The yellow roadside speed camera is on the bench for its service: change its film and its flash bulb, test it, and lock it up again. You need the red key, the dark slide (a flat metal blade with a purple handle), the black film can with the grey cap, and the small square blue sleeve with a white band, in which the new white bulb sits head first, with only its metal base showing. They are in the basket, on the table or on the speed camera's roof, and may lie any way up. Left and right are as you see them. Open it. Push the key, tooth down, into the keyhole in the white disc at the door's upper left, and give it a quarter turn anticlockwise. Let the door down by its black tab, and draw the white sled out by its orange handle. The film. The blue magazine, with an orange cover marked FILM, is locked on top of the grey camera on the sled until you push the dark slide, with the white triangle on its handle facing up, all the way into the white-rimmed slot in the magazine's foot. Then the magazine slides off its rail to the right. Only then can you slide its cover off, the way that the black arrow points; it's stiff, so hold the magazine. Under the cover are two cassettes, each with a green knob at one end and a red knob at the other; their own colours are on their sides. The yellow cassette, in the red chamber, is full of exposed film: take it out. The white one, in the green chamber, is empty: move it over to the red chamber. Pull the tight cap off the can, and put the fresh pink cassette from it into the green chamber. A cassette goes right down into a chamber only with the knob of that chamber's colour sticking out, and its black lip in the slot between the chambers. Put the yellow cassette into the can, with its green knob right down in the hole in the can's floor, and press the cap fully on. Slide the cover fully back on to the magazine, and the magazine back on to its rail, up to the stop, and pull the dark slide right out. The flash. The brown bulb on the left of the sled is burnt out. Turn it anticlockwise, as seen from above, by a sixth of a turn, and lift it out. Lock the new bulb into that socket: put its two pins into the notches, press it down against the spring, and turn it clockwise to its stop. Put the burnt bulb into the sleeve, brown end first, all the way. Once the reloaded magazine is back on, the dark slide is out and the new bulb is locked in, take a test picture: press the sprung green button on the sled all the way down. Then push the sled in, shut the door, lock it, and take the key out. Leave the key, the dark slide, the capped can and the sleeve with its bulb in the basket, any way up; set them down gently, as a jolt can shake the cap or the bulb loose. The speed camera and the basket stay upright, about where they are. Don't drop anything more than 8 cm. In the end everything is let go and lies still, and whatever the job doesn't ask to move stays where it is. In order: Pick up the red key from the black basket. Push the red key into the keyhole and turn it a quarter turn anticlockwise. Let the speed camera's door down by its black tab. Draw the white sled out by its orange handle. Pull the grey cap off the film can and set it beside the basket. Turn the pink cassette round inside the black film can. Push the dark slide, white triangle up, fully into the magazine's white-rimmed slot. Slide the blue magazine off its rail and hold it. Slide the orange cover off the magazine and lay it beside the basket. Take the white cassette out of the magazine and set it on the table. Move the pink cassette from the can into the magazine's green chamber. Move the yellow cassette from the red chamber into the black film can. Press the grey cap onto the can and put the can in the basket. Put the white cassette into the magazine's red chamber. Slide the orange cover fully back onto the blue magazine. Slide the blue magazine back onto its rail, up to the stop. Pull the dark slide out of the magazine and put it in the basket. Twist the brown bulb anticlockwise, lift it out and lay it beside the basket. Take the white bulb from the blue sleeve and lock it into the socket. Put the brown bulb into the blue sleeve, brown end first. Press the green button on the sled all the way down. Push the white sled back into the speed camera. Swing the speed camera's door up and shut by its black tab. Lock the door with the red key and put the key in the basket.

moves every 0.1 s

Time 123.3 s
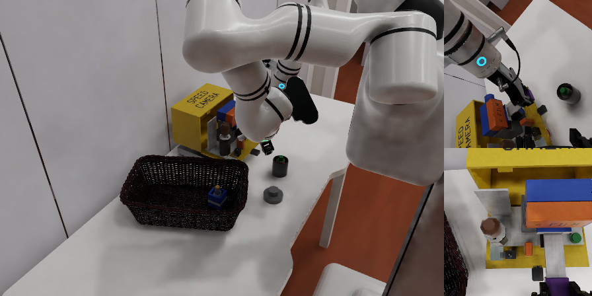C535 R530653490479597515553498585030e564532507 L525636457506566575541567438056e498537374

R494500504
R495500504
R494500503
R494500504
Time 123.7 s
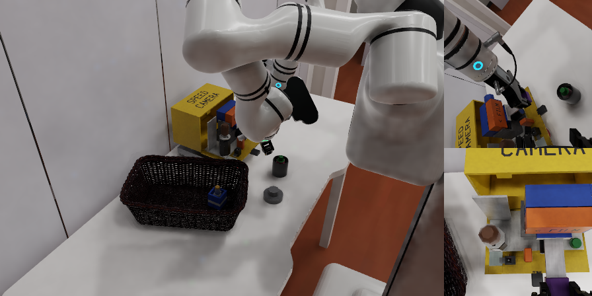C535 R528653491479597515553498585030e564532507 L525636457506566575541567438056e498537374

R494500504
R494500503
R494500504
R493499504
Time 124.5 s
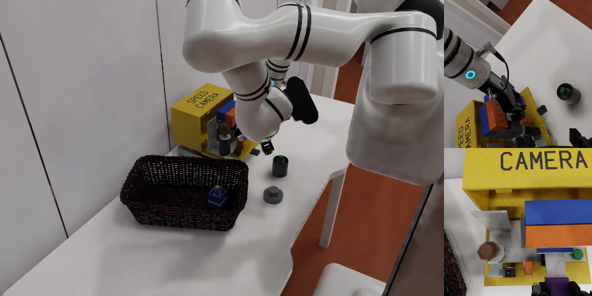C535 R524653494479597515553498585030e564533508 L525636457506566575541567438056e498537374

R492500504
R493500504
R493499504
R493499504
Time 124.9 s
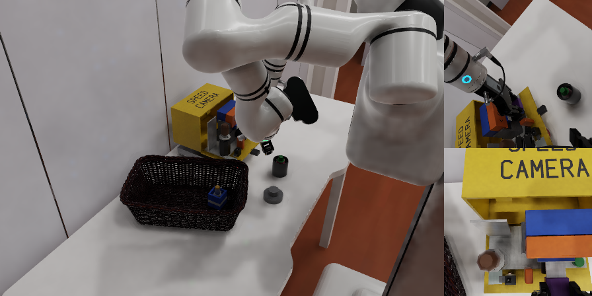C535 R521653495479597515553498585030e564534509 L525636457506566575541567438056e498537374

R493499504
R496499503
R498499501
R498499501
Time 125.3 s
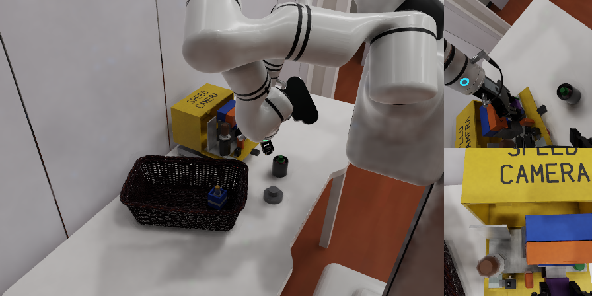C535 R520653496479597515553498585030e564534509 L525636457506566575541567438056e498537374

R498499501
R498499501
R498499501
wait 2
R499500501500500500515
R499500501500500500515
R499500500500500500513
R503501498
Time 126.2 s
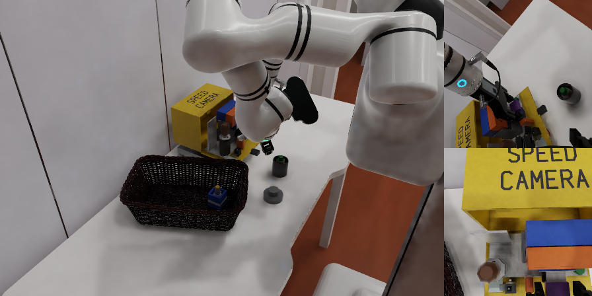C535 R519653496479596515553498585043e564534509 L525636457506566575541567438056e498537374

R503501498
R502501499
R502501499
R506489496 L492495511497505497500
R510477493 L483491522493509495500
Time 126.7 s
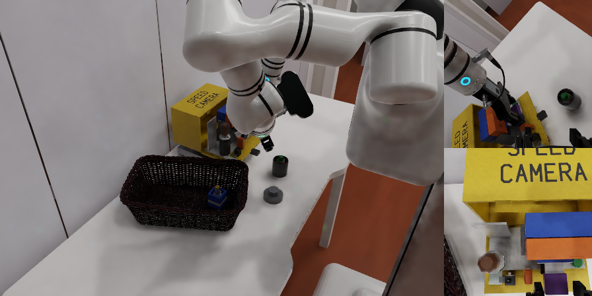C535 R522650495480597515553498585043e565532509 L524634461513567573542563435056e498537372

R503481497 L481493513495507500500
R504482499502496503500 L489503503501503501500e501533469
R510477496504493504500 L497500512507502499500
R506481499506488506500 L502501513510497499500
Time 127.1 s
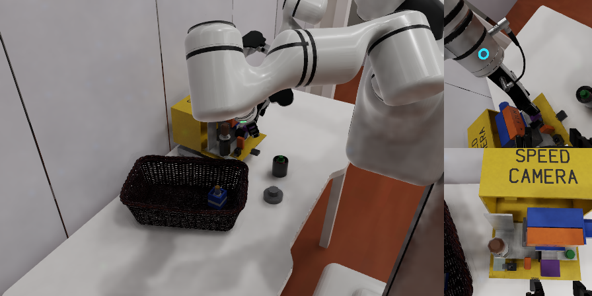C535 R525643493475595516547497588043e567525509 L519632467516563576538567436056e498546365

R500489505508484508500 L511502511512496502500e495499523
R500494506509483508500 L516489524509495508500
R499494505508484507500 L517483533505491510500
R499496505505490504500 L511489524501493506500
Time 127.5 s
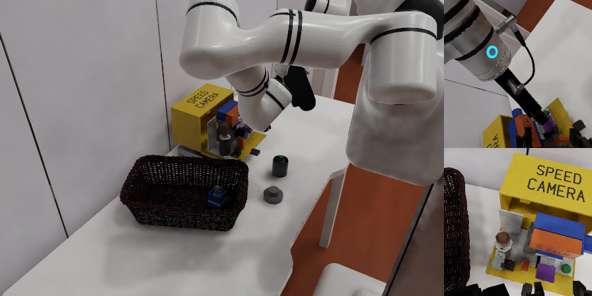C535 R525640495462590519527491596043e568523509 L526630475504557582536576446056e497542382

R500497507505490504500 L506498508
R501497509507486506500
R503498511508484507500
R502498513508484507500
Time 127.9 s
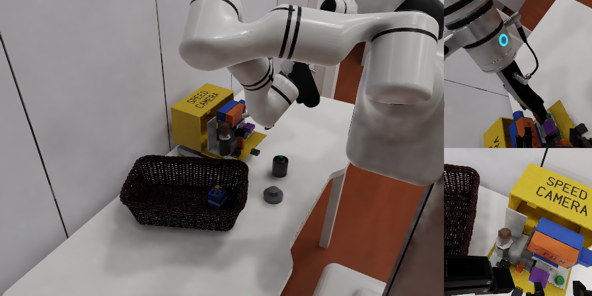C535 R526639498450585519508483598043e570526514 L526629476502557582536576446056e497541387

R502498514507484506500
R501498515507484506500
R501499517508484506500
R502500518508484505500
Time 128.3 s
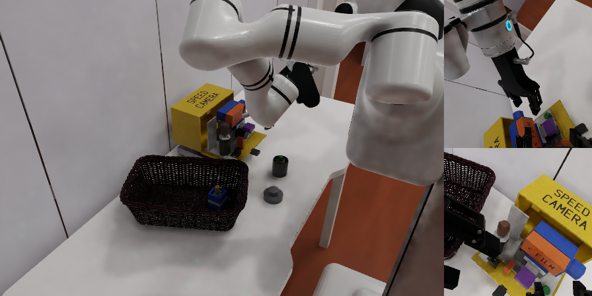C535 R526638504439578514486471595043e576530522 L526629476502557582536576446056e497541387

R502500519508485505500
R501500519508485506500
R501502518508484506500
R501502518508484506500
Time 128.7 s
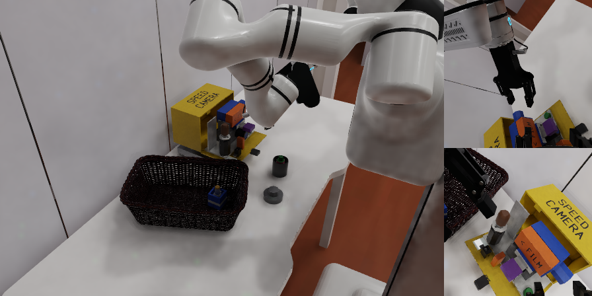C535 R526638510430571507467459585043e585533531 L526629476502557582536576446056e497541387

R501502517508484505500
R500503516508484505500
R500504515508484506500
R501505514508484506500
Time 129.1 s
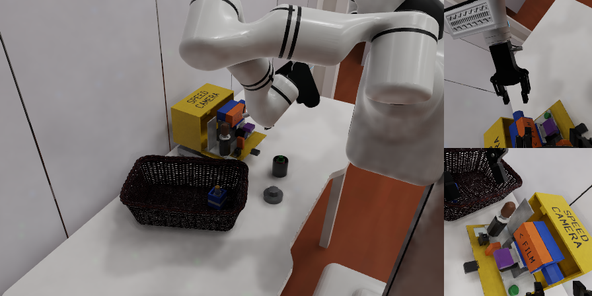C535 R525639515424564498454448572043e593536536 L526629476502557582536576446056e497541387

R501506512508484506500
R500506511507484506500
R499506509507484506500
R498505508508484506500
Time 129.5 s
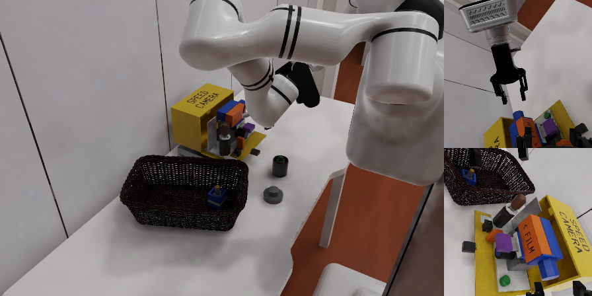C535 R523640519419557485444435551043e599541539 L526629476502557582536576446056e497541387

R499504503505490503500
R498504500503494502500
R496504500502494502500
R496506501502494502500
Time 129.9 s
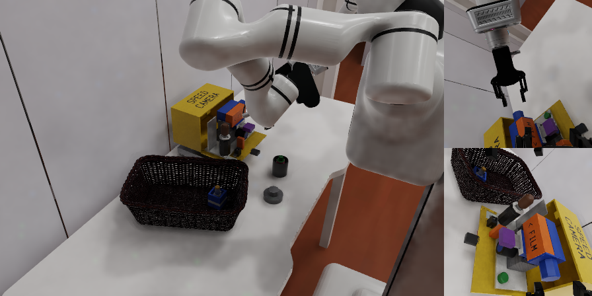C535 R522641520419555479442431543043e599543539 L526629476502557582536576446056e497541387

R496506500503494502500
R497505500502495501500
R499503500
hold
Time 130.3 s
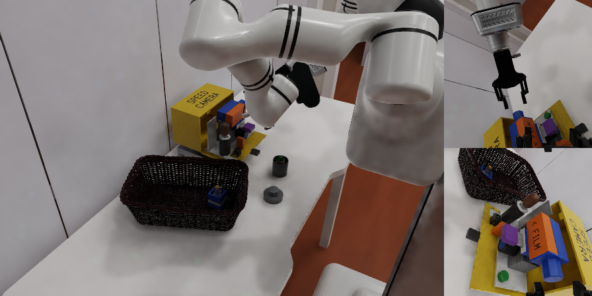C535 R521643520419554476441429538043e597546539 L526629476502557582536576446056e497541387

hold
hold
R498501499
R496502497
R495502498
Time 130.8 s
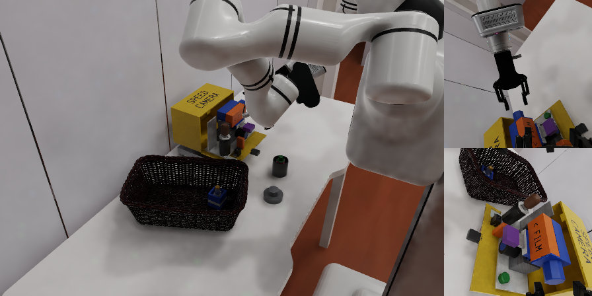C535 R520644519420554475441429538043e597546539 L526629476502557582536576446056e497541387

R495501498
R494502497
R494502497
R494502497501499500500
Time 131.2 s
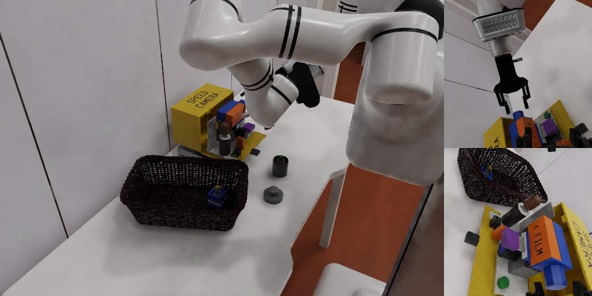C535 R518645518420554475440429538043e596547538 L526629476502557582536576446056e497541387

R494502498
R495501498
R495502498
R494502498
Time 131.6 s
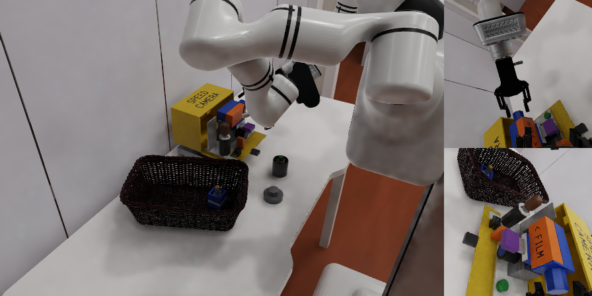C535 R517645517420554475440429537043e594548538 L526629476502557582536576446056e497541387

R494502498
R494502498
R494503497
R495502497
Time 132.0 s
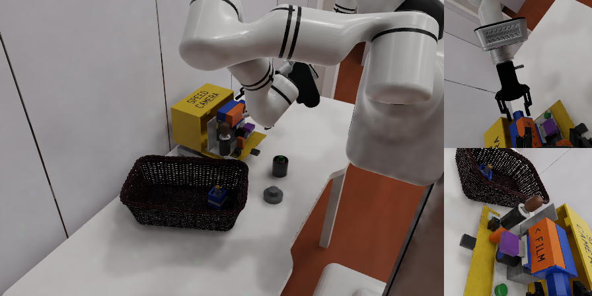C535 R515646515420554475440429537043e593549537 L526629476502557582536576446056e497541387

R496502498
R495502500
R496501500500500501460
R498500500500500500460
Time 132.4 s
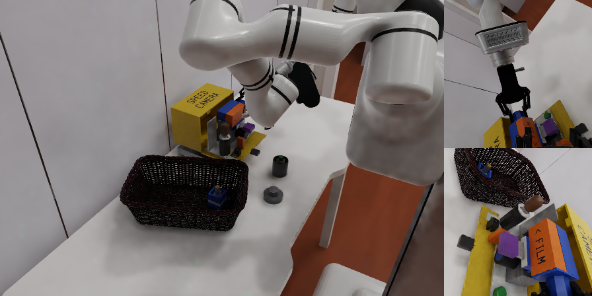C535 R513647515420554475441428536029e592550537 L526629476502557582536576446056e497541387

R500500500500500500470
R500501500500500500473
R500501500500500500473
R500500500500500500473
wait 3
R503500504 L500500501
R505500508 L499499501
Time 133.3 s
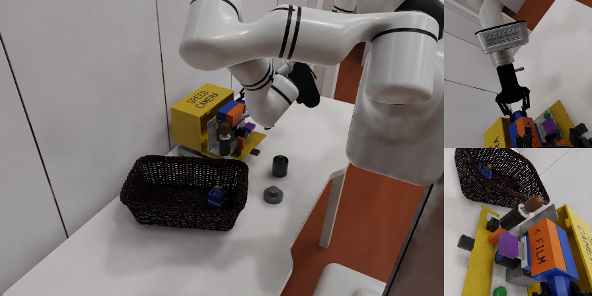C535 R514647515420554475441428536028e593550537 L526630476502557582536576446056e497541387

R510500517
R514500524
R517500528
R517499527
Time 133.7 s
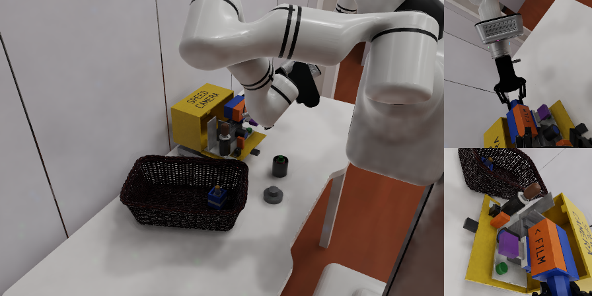C535 R518647523420554474440428537028e595550538 L526629476502557582536576446056e497541387

R519497517496505496490
R520495507492510492490
R519491495490511490490
R518488490490511490490
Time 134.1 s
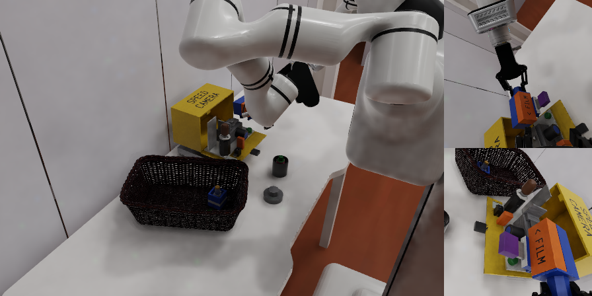C535 R527647526423560477438439550028e598544539 L526629476502557582536576446056e497541387

R518487482490510491490
R517487477490509491490
R511490482493506494490
R510490482494506494490
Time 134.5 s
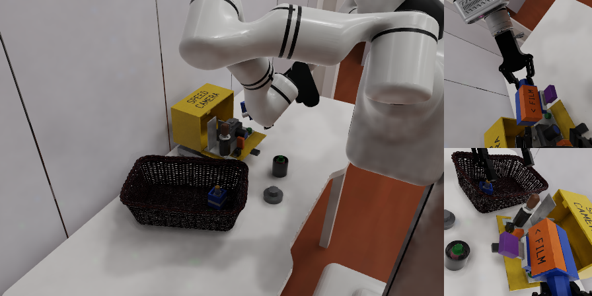C535 R535643516430567478438457566028e599534538 L526629476502557582536576446056e497541387

R513490476492507492490
R510490477492505494490
R508492484493505494490
R509493485493506494490
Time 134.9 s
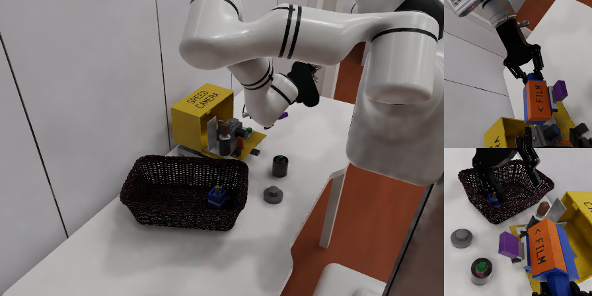C535 R540640508435572475439470574028e600528537 L526629476502557582536576446056e497541387

R507493485494505495490
R505495490496504496490
R504496493496503496490
R504496493496503496490
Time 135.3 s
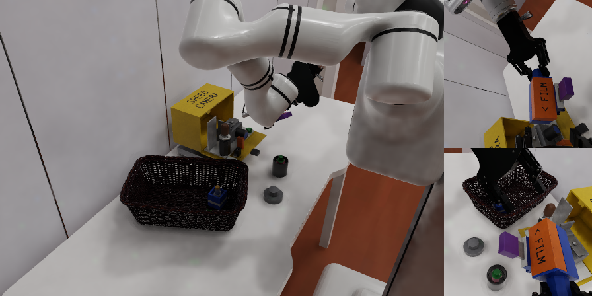C535 R543639502439575473442481580028e600525536 L526629476502557582536576446056e497541387

R502496494497502497490
R501496494496502498490
R501496495497502498490
R502496494497502498490
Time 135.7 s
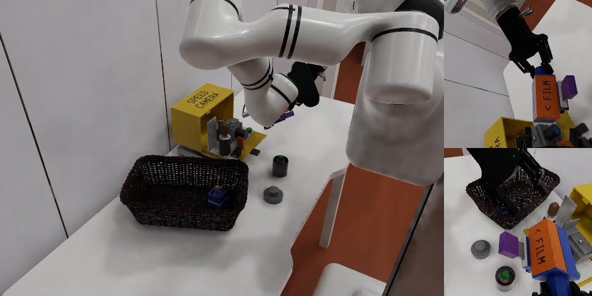C535 R545638500442576472444488582028e600523535 L526629476502557582536576446056e497541387

R501496494497502498490
R500497496
R498497498
R498498500
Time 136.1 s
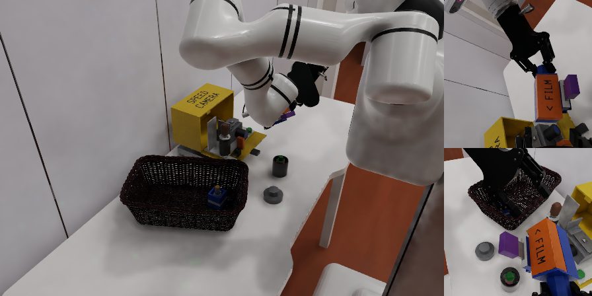C535 R545638498443577471445491583028e600522535 L526629476502557582536576446056e497541387

R498498500
R498498500
R498498501
R498498500
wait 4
R495503512504497504490 L499501504499493497489
